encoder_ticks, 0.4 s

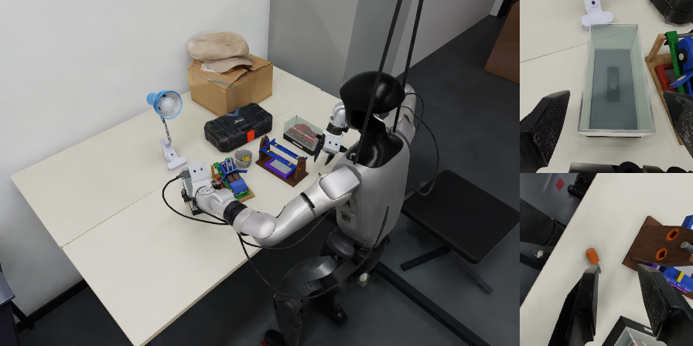R joints -64 -78 61 -44 13 29 57, 201 -85 88, 3 38 -93, 82 52 24, 33. L joints -31 70 -16 16 -55 28 -29, 384 281 95, 76 -35 -54, -42 -91 0, 82. Camera -321 718 961, 50 -50 -71, -70 -71 0
1317,1155,2747,1543,2195,2376,2694,33,1696,2846,1869,2231,1419,2367,1722,82

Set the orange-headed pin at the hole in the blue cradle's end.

1301,1172,2804,1566,2080,2266,2755,32,1696,2846,1869,2231,1419,2367,1722,82
